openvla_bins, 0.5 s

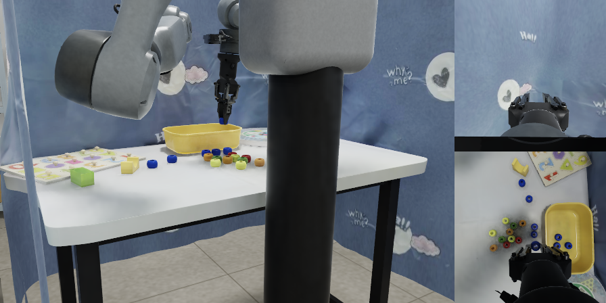R -11 -92 1153, -10 97 20, -47 -22 85, 27. L -375 -248 942, -90 -2 44, 43 -20 88, 39. Camera 268, 0 -98 -22

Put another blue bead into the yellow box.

84 132 165 128 113 126 20 128 128 128 128 128 128 113
